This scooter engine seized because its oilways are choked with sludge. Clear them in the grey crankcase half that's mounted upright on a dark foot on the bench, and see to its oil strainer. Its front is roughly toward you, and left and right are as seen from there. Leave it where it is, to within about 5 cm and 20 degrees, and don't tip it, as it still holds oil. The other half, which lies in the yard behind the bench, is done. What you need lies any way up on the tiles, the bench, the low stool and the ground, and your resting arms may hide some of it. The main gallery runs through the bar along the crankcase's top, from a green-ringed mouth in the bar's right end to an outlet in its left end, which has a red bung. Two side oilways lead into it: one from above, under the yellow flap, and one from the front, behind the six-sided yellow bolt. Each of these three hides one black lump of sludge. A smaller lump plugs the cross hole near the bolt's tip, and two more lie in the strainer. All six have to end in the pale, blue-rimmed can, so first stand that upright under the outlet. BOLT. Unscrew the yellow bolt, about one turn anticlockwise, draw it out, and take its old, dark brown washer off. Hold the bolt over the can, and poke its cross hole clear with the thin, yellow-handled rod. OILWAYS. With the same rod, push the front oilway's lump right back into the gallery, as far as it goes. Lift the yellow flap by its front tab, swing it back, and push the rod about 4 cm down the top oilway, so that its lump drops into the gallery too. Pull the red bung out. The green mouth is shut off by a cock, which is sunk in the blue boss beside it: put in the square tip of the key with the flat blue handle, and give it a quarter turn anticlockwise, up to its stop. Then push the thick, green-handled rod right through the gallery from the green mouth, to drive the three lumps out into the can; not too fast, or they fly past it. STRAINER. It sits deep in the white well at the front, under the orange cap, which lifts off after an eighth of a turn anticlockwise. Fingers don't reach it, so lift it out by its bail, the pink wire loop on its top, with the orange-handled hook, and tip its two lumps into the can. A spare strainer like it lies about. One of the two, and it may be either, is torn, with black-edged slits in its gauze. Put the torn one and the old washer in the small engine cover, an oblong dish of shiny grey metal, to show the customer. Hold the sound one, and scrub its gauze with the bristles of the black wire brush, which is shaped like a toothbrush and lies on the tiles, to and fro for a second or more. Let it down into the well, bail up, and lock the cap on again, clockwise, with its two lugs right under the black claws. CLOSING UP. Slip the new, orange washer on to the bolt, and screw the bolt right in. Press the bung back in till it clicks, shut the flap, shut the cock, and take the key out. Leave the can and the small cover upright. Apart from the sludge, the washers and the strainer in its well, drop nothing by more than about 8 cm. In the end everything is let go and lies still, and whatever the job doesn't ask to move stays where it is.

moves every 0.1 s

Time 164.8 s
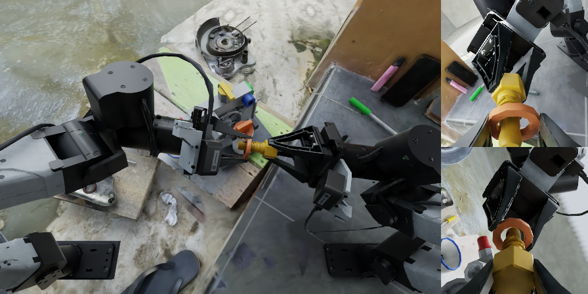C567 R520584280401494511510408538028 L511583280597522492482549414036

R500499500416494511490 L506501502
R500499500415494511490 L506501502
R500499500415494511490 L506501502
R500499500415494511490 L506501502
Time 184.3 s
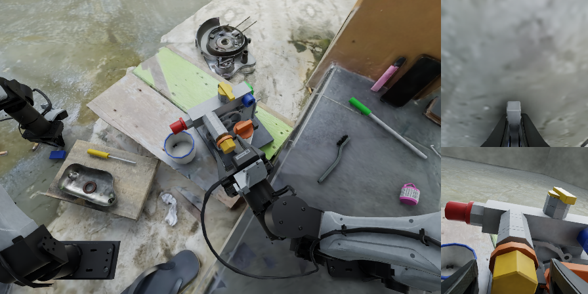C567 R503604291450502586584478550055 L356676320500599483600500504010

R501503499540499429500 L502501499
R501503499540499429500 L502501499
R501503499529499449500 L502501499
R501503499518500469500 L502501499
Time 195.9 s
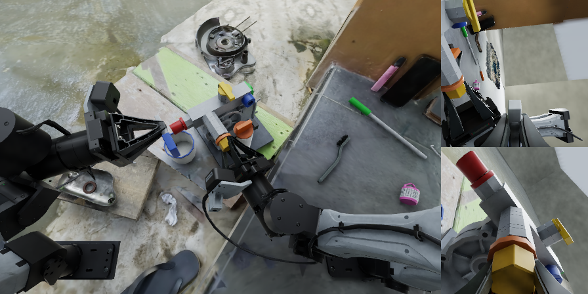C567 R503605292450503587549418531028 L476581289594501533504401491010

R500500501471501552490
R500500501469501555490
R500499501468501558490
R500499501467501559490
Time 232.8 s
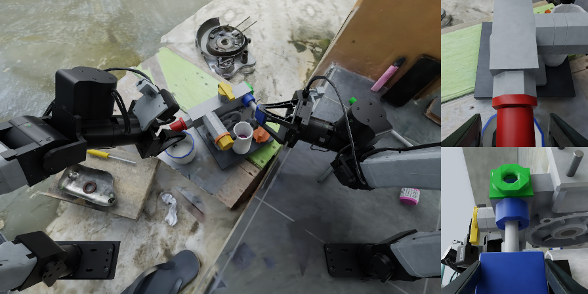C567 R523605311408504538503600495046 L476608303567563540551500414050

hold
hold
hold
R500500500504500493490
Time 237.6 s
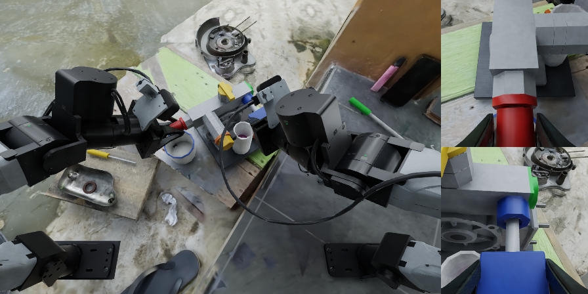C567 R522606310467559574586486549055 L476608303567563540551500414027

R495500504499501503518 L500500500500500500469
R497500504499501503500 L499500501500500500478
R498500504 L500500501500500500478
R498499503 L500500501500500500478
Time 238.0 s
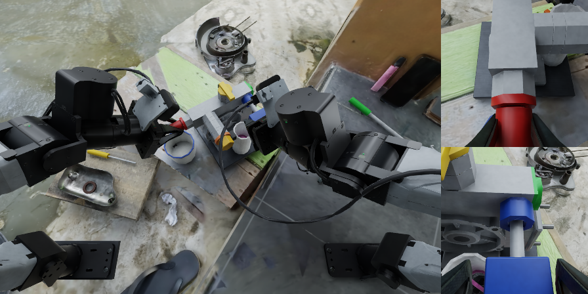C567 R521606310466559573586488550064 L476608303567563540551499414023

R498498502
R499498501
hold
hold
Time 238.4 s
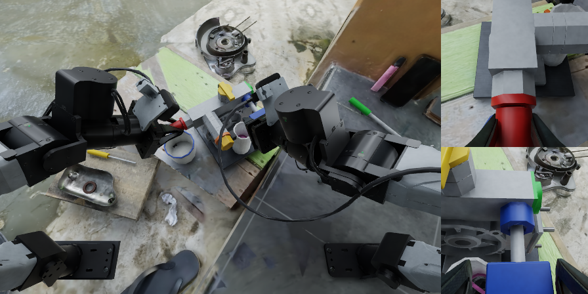C567 R521606311466559573586489549064 L476608303567563540551499414023

hold
L500500500
L499500500
L499500499
L499500499500499500490
L498500498
L497500498
L496500498
L495500497500498500490
L494500496
L493500495
L492500494
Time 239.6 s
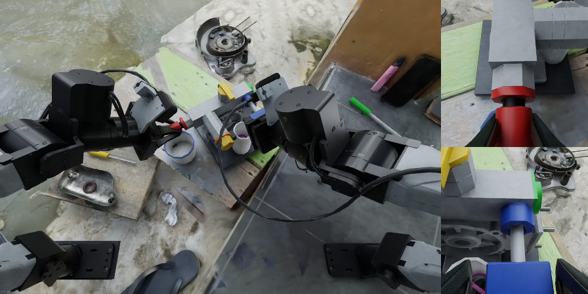C567 R521606311466559573586489549064 L475608302567563541552500415023

L491500494
L490500494
L491501494
L492501494
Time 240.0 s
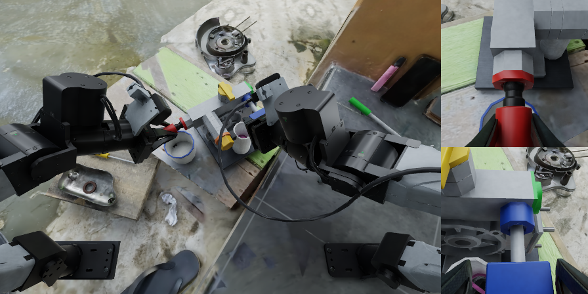C567 R521606311466559573586489549064 L473608300566563541553499415023

L491501494
L492501496
L494501498
L496502499
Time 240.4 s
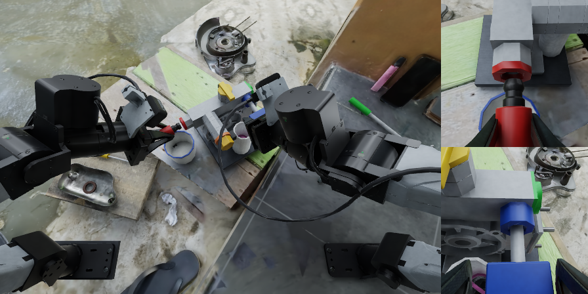C567 R521606311466559573586489549064 L471608299567562541553499415023

L497502499
L497502499
L497502499
L497501500
hold
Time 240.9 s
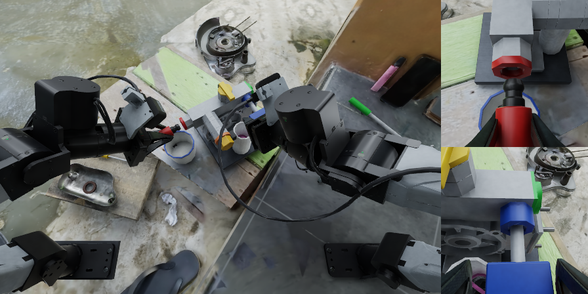C567 R521606311466559573586489549064 L471608299566563541553499415023

hold
hold
hold
R504500492499501498500 L496500494499502500490
R508499485497501496500 L491501489498504501490
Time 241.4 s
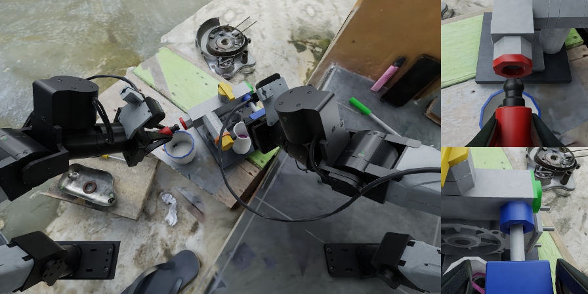C567 R522606310466560573586489549064 L470608299567563540552499415023

R518492473496501494500 L481495484498503501490
R525485462495500493500 L474489482
R543489474491501485500 L476488483499501500490
R559498490486503477500 L481492486499502500490
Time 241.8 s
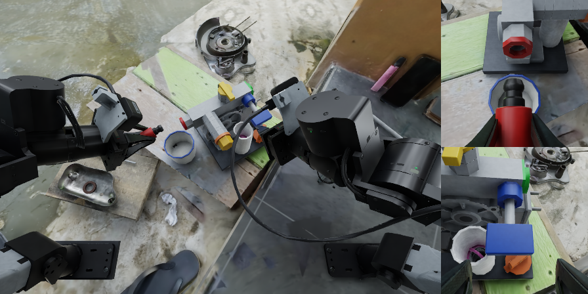C567 R529599303470564571586485549064 L462603295567561542553501415023

R568509509483504471500 L491500490498502501490
R570517514481503469500 L497504493497502501490
R567524514477500470500 L501505495497502501490
R563525513475498473500 L501503497
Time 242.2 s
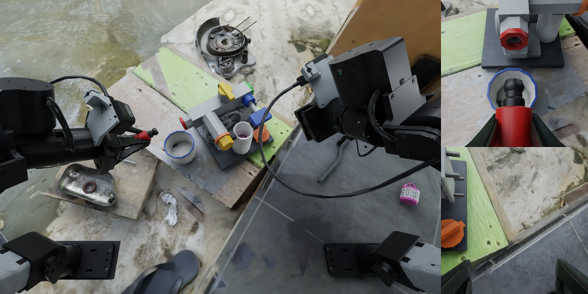C567 R552600312496578562585469544064 L460603293567562540552500414023

R561526514473496478476 L501502498
R559527514472495482476 L501502499
R558530514470494486487
R556532514469494488500
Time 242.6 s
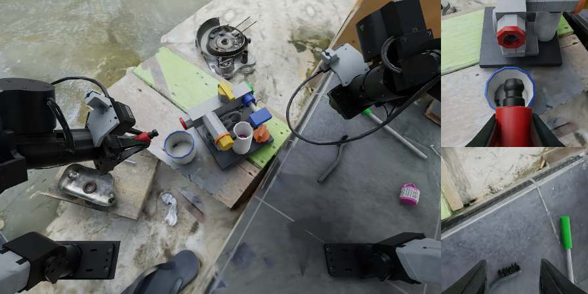C567 R573606322513590542580466549040 L460603293567563539551499414023

R555532513468494489500
R555531511467495490500
R555530509466495491500
R555529507465495492500
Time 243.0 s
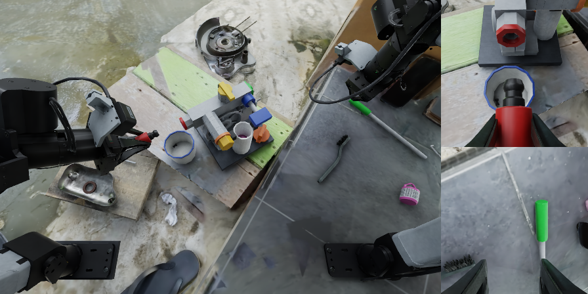C567 R593614333522596517578472556040 L460604293567563539551499414023

R551529508467495495500
R547529509468495497500
R534525504474495500500
R523521498478495501500
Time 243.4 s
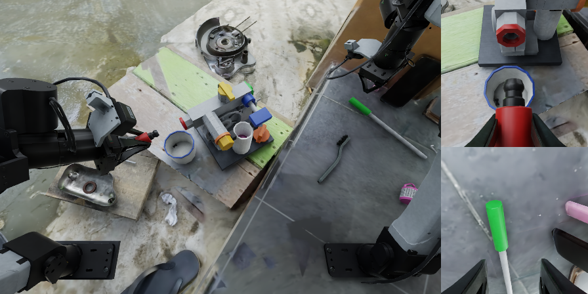C567 R608622344526597498577481561040 L460604293567563539551499414024

R509513485482495502500
R501507482486496501500
R497506480488497501500
R497507483490498501500
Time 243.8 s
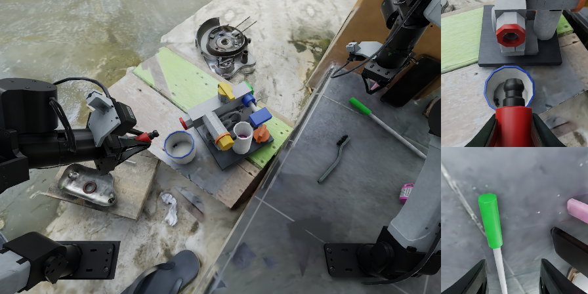C567 R610623344525597493575485564040 L460604293567563539551499414024

R497507485491498501500
R497507485491498501500
R497507487492499501500
R499506490494499500500
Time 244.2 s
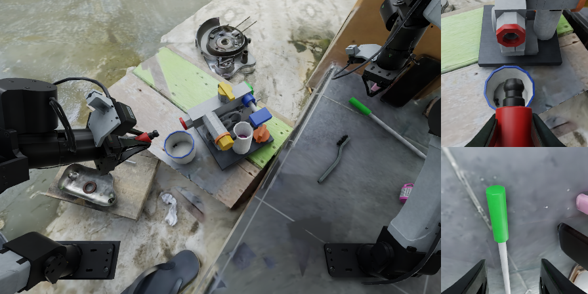C567 R610624341525596489575488566040 L460604293567563539551499414024

R499506493496500500500
R500504496
R499503498
hold
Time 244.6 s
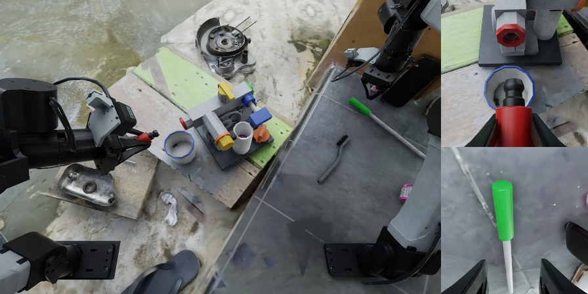C567 R610624340525596486575490566040 L460604293567563539551499414024

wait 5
R500508505502500500500
R501516508504499500500
R501525507504499500500
R501525506504499500500
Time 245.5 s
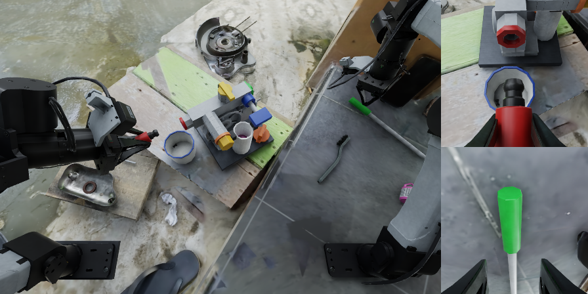C567 R610632338525596483575492566040 L460604293567563539551499414024

R502520507505499500500
R502514509506499500500
R502508509506499500500
R502504509505499500500
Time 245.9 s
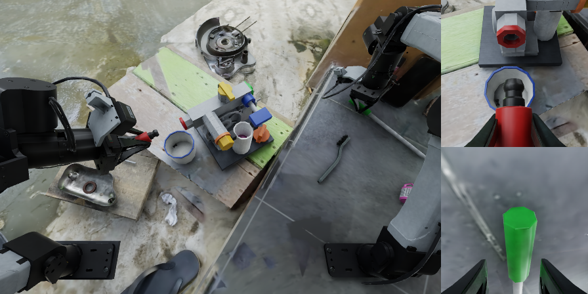C567 R610638337525596483574492566040 L460604293567563539551499414024

R502502508505499500500
R502503506504499500500
R503505504
R503503505
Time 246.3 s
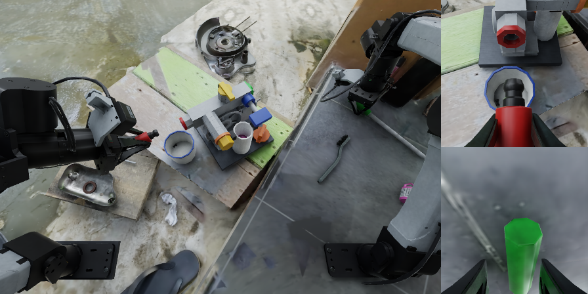C567 R610641337525596484574492567040 L460604293567563539551499414024

R503501506503499500500
R502501505
R502501505
R502501505
R502501505
R502501505
R502501505
R503501505
R502501505
R502501505
R502501505503500500460
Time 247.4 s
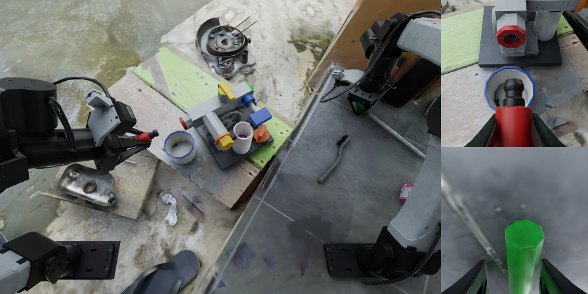C567 R610641337525596484574492567030 L460604293567563539551499414024

R503501505503500500460
R502500506503500500482
R501500506503500500482
R501500506503499500482
R501500506
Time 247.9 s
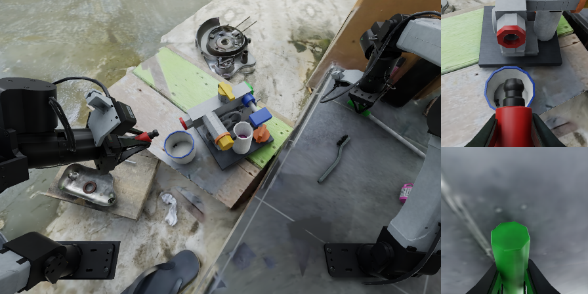C567 R610641337525596484574492567018 L460604293567563539551499414024

R501500505
R501500504
R501500504
R501500504
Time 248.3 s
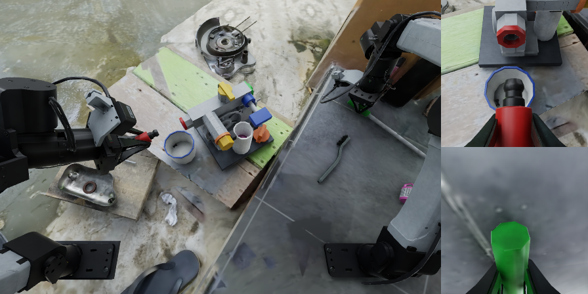C567 R610641337525596484573492568018 L460604293567563539551499414024

R501500504
R500500504
R500500504
R498494501501501501490
R496487497499501501490
R490470496501505504490
R483453494503508506490
R477437498509518513490
R472427501515525517490
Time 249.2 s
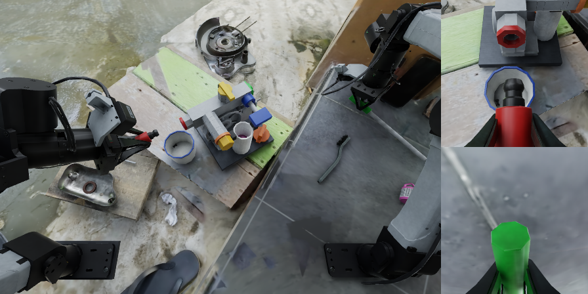C567 R607634337518597485579495561018 L460604293567563539551499414024

R472424504519531521490
R472427504520534523490
R474435505518535525490
R475441506516536526490
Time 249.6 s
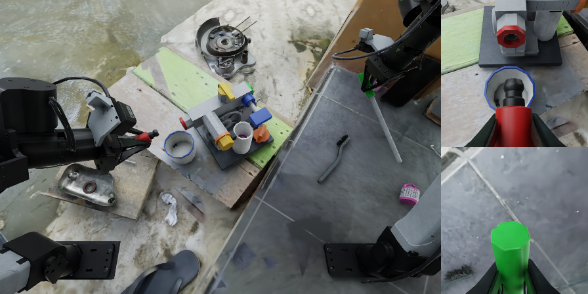C567 R600618340497600502594502534018 L460604293567563539551499414024

R474446510515535529490
R473448514515534531490
R474450520515532533490
R474454524515531534490
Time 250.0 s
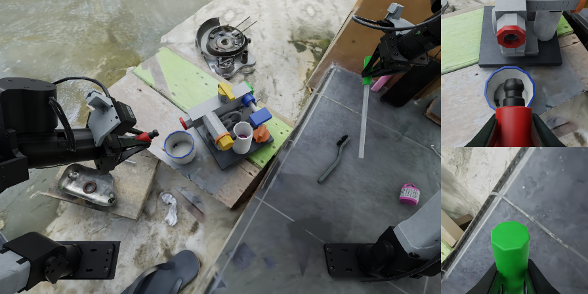C567 R595609343477596515597522507018 L460604293567563539551499414024

R474459527514529536490
R475462529514528537490
R476460533514527538490
R476457535515526539490
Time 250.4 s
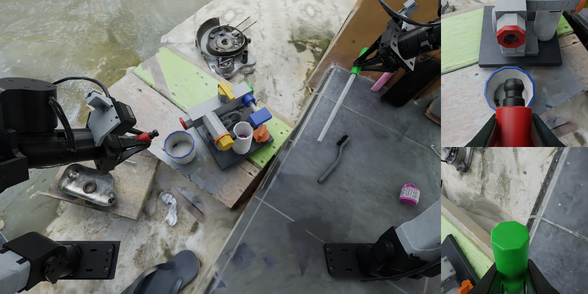C567 R589606349453582532581554479018 L460604293567563539551499414024

R474458537515523540490
R473459537515520540490
R473462538514515538490
R473464537514511536490
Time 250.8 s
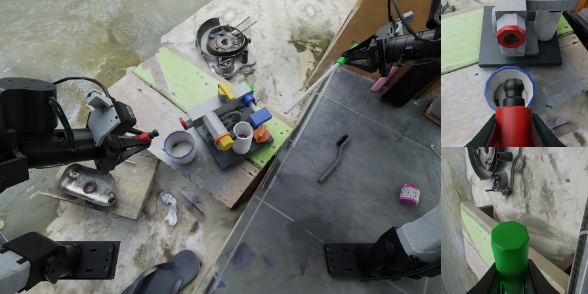C567 R582607357438562548551578464018 L460604293567563539551499414024

R471469531512508533490
R467478524509506531490
R466481512507503523490
R469480504506501515490
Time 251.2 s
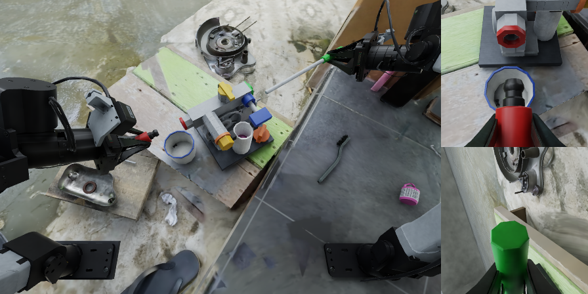C567 R574611361430547554527587459018 L460604293567563539551499414024

R475475500507499509490
R480470498508499506490
R484466498510498504490
R486464499511498502490
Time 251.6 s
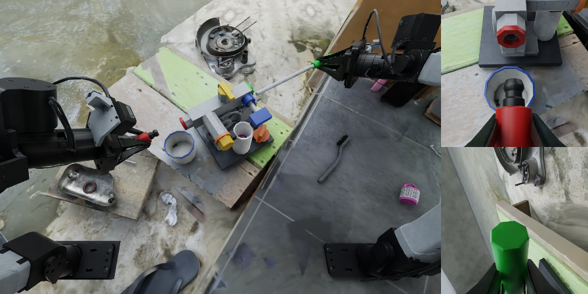C567 R569614358428545553522587456018 L460604293567563539551499414024

R490465502511498501490
R493467503510498501490
R495469504510499501490
R496470504509499501490
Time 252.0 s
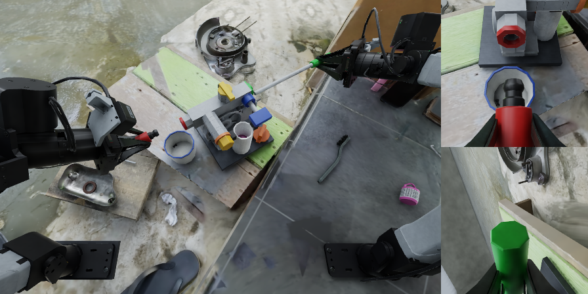C567 R568613358428543554521588458018 L460604293567563539551499414024

R496470504509499501490
R496470504509498501490
R496472504509498501490
R497479503507498501490
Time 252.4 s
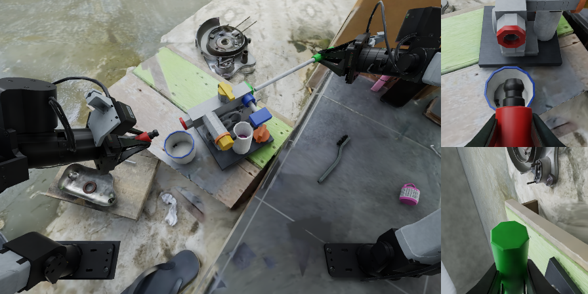C567 R567608358428541556521590462018 L460604293567563539551499414024

R498488502504499501490
R498495502
R499498501
R499498501
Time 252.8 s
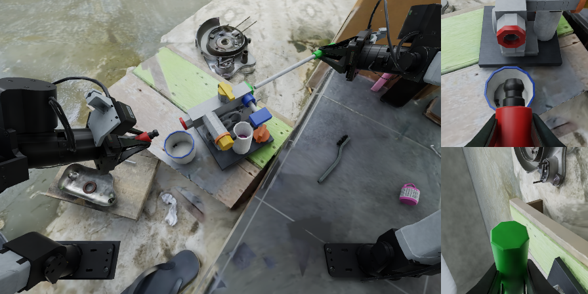C567 R567605359427538556521591465018 L460604293567563539551499414024

hold
hold
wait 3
R499501499500501499490
R498502499501501498490
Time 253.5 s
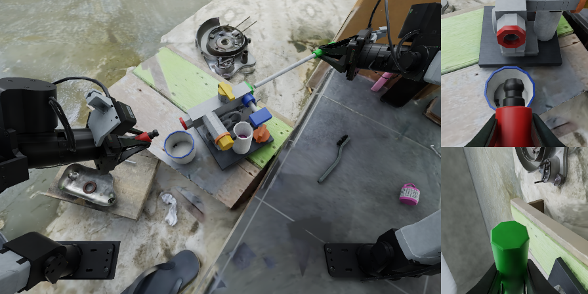C567 R566605359426538556521592466018 L460604293567563539551499414024

R497502497501502498490
R497504496501503497490
R499506496499503498490
R501508497499503498490
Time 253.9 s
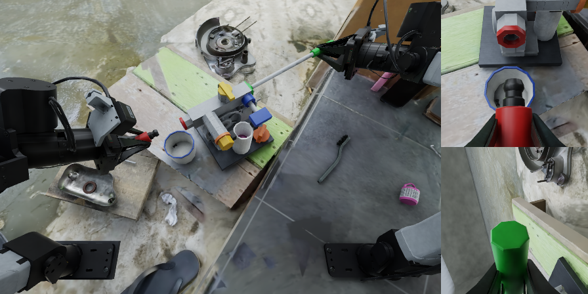C567 R565603358427537557522592468018 L460604293567563539551499414024

R502509498498503499490
R501509497498502499490
R500508496498502499490
R499508496
